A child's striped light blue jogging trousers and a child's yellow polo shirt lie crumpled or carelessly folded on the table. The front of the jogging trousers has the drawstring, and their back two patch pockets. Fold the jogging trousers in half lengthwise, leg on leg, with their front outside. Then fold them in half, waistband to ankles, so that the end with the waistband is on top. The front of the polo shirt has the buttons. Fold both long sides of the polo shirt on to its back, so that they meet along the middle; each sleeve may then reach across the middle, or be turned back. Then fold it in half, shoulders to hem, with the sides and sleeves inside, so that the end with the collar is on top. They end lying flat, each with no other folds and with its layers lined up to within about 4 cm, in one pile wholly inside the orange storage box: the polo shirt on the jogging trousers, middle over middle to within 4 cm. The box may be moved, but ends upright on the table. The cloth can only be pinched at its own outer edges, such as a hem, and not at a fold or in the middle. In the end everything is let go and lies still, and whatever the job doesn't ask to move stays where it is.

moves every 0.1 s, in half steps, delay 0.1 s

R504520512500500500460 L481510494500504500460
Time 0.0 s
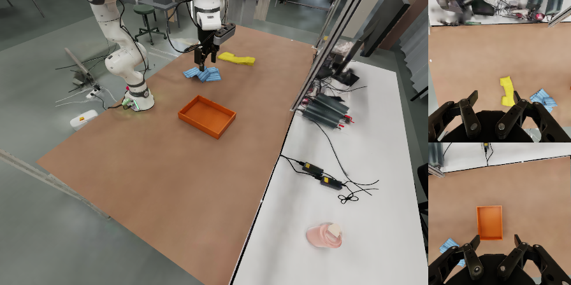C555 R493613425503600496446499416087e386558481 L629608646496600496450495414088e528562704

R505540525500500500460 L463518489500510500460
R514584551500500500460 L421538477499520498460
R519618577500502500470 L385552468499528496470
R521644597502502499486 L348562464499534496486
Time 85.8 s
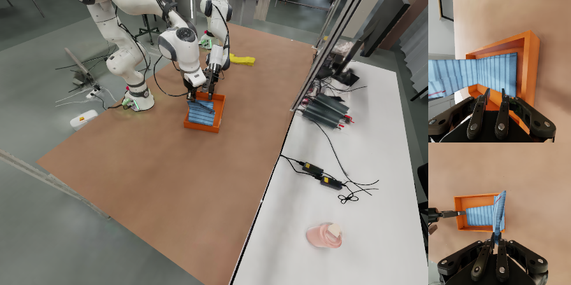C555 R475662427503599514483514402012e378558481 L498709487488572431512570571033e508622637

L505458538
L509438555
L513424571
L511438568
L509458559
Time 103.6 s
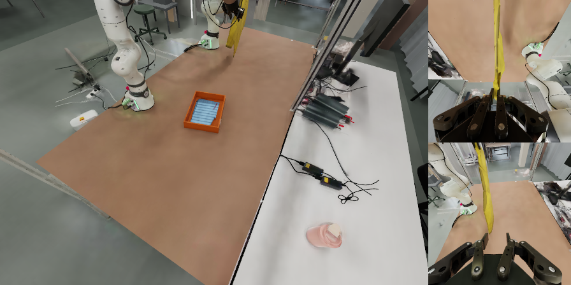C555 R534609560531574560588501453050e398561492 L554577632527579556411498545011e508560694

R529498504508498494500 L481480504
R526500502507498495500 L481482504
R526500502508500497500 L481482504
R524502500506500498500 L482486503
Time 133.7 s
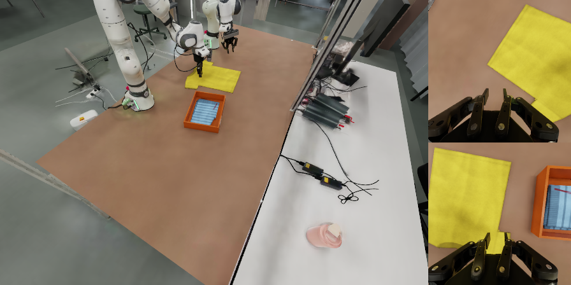C555 R480701543508600499490500401040e396561497 L543688617521597492407517466040e493558713

R544526494504534512500 L664498533505460528500
R527516501501520509500 L663504535507458531500
R516510501501510504500 L659508533509460530500
R511508502501506504500 L657512530510460532500
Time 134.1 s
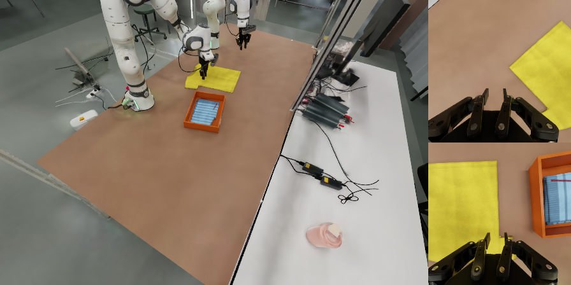C555 R485703542502600500473500404040e403563499 L569683624513599494416508446040e500557711

R510506500 L627516519509468528500
R510508500 L600520511508476526500
R510508500 L554526501508486521500
R509508499 L521528495507494517500
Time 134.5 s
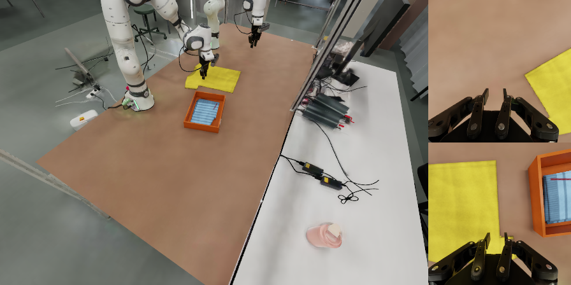C555 R486703542501600500471500404040e403563499 L589681629505600496426501433040e511558707

R507506500 L501528494506500513500
R503504501 L495524496507502510500
L493522497507502510500
R497498502 L493522497507502510500
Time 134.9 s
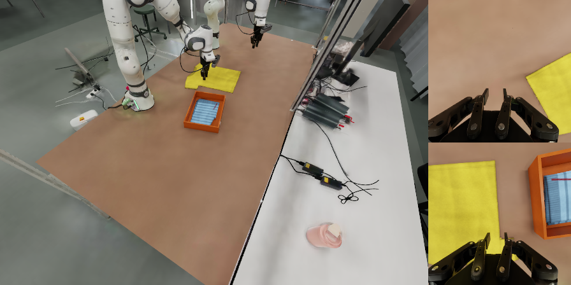C555 R487705541500600500470500405040e405564500 L592681628503600496427500431040e514559705

R497496502 L495520496506500508500
R497496499 L498518494503500505500
R499496498 L501512494
R498496497 L502504499
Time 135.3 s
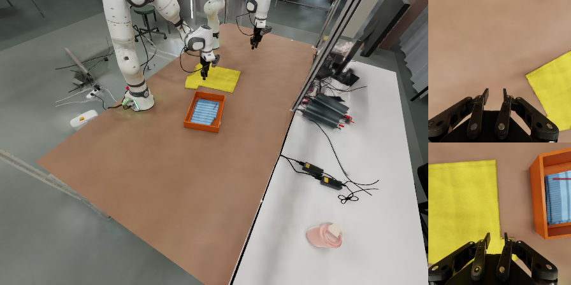C555 R487705542500600500470500405040e405564500 L591684628499600499427499432040e517559704

R498496497
R499496498 L501494504
R499496498 L499494506
R499496498 L499494506
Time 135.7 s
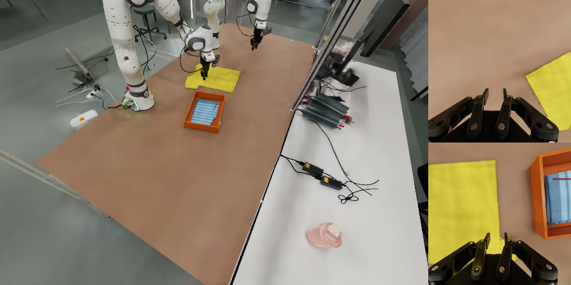C555 R487705542500600500470500405040e405564500 L591685627499600499427498432040e518560703

R499496498 L499494506
R499496498 L499494506
R499496498 L499494506
R499496498 L499494506
R497496499 L499496506
R496498498 L499496506
L497498507
L497500507
R496502498 L497502507
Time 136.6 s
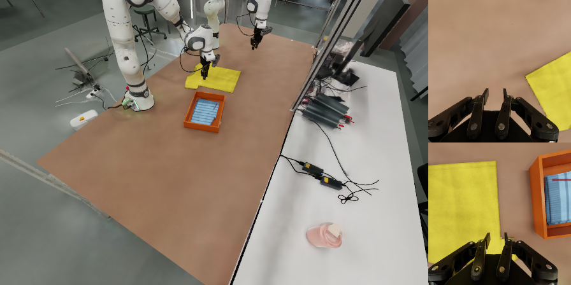C555 R487704542500600500470500404040e405564500 L591684627499600499427498431040e517560703

L499504506
L501502504
hold
hold
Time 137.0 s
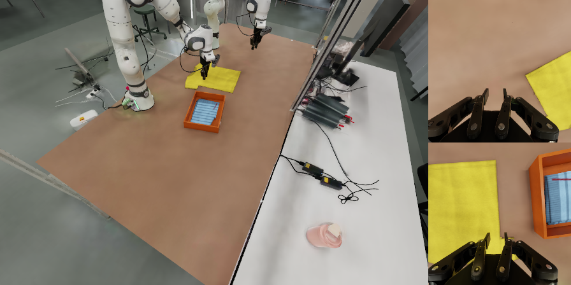C555 R487704542500600500470500404040e405564500 L591684628499600499428499431040e517559704

hold
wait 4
R497518502
R491536504
R483562507499498498500
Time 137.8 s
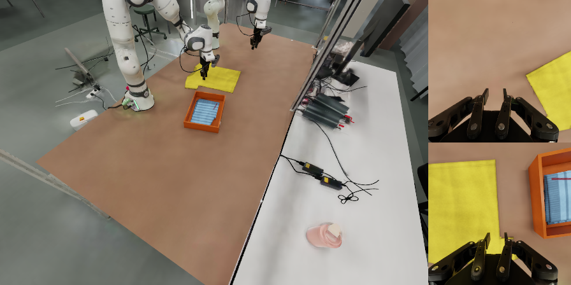C555 R486705541500600500470500404040e405564500 L591684628499600499427499431040e517559704

R479584512
R484586516499496498500
R491580516
R500568514
